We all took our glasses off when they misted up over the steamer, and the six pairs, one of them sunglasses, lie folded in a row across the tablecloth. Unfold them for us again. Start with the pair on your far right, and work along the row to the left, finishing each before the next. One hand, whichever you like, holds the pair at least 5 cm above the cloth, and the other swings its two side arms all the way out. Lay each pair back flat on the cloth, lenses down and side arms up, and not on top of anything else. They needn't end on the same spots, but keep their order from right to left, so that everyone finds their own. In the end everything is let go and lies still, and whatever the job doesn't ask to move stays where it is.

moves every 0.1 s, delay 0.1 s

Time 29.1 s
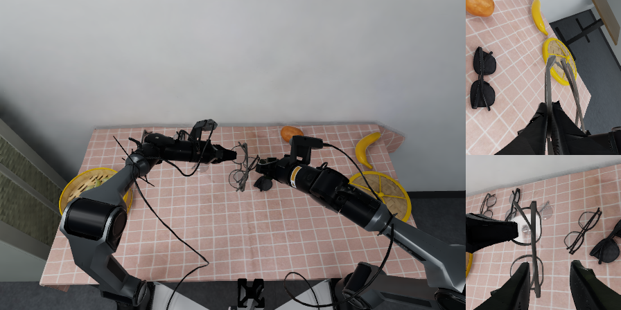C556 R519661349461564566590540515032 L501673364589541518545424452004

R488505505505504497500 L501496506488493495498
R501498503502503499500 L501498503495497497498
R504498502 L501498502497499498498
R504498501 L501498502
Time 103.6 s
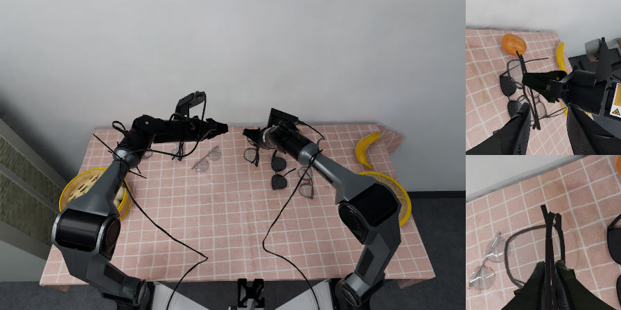C556 R520686388478579557593534487008 L494660378581546537558427465030

R500476500508494505500 L530532540480513482500
R496492501503498503500 L519519525487509487500
R496498501 L509505511494504492500
R496498502 L502492503499502495500
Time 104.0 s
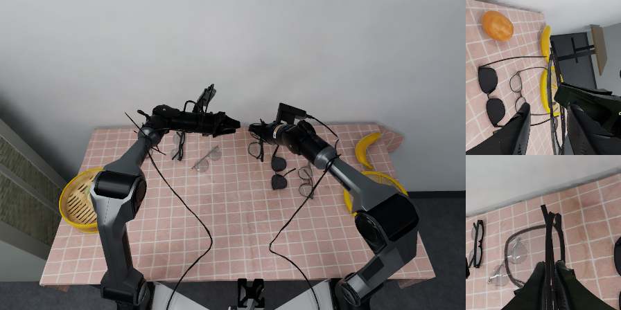C556 R522678388471573562592540497008 L502672390590539519543413477030

R496496502 L501487501502501496500
R496496502 L500489502502500497500
R496496502 L500491502
R496496502 L500492502
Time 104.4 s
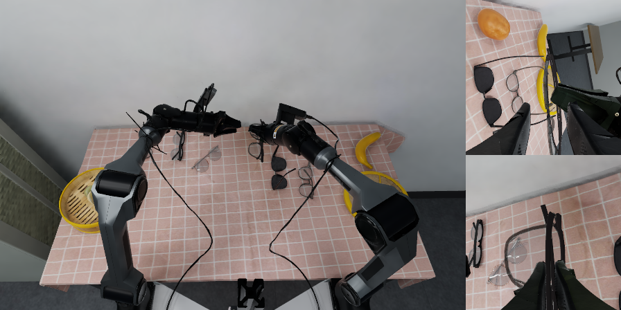C556 R522678388471573562592540497008 L503672390591538518541412477030

R496496502 L500492502
R497497502 L500492502
R498498501 L500492502
R499498501 L500492502
L499493502
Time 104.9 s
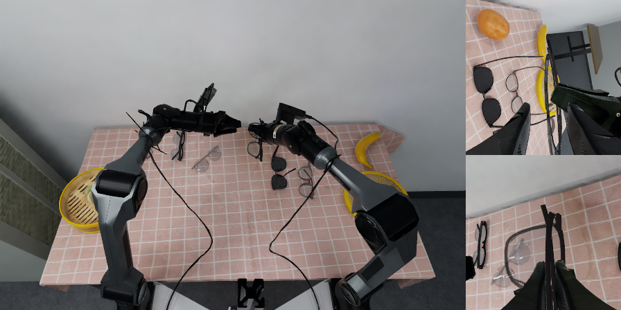C556 R521678388469572562591541497008 L503671390591537518541412477030

L499494501
L499496501
L500496500
L500497500
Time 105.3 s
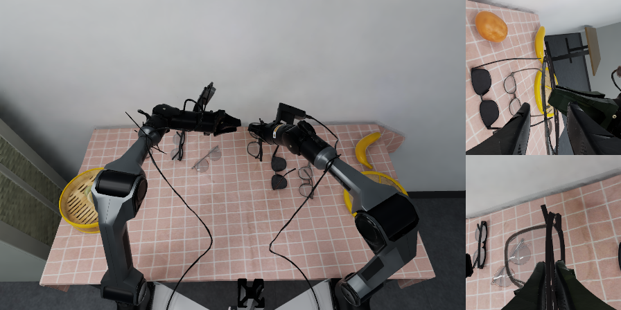C556 R521678388469572562591541497008 L503671390591536518540411477030

L500497500
L500497500
L500497500
L500497500
L500497500
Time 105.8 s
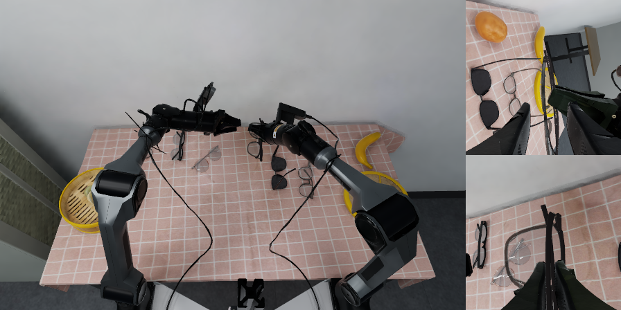C556 R521678388469572562591541497008 L503670391591536518540411477030

L500498500
hold
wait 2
L508505500499501500500
L515510501
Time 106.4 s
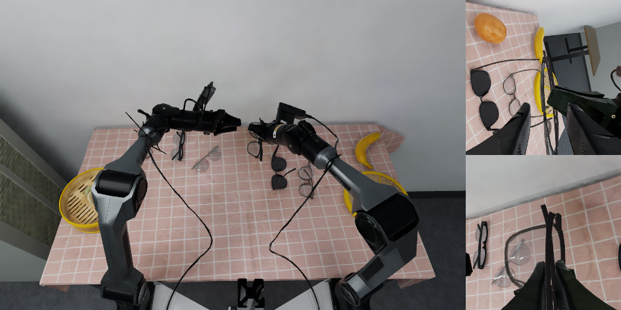C556 R521677388469572562591541497008 L503670391591536519540411476030

L514511502
L517514502
L517513504
L516512504
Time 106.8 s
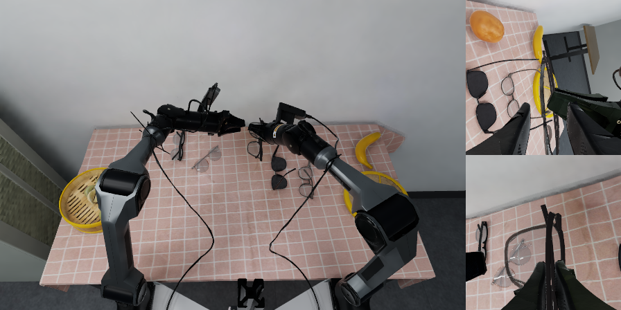C556 R521677388469572562591542497008 L506672391592536518539411476030

L514510504
L512509504
L511509504
L510508503
